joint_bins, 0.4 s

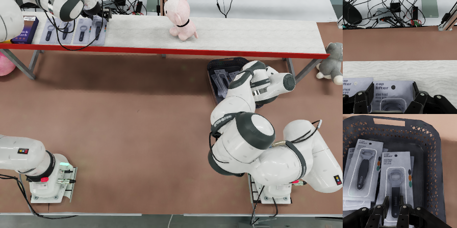R joints -73 -62 101 -157 121 127 -83, 439 -448 51, 45 16 -88, 32 -95 -2, 24. L joints -5 11 -18 -108 18 139 -30, 661 304 307, 39 -1 -92, -3 -100 -1, 68. Camera -165 -25 1075, 40 -2 -92, 0 -100 2

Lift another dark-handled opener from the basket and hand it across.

130 129 128 127 128 130 129 0 128 128 128 128 128 128 128 96
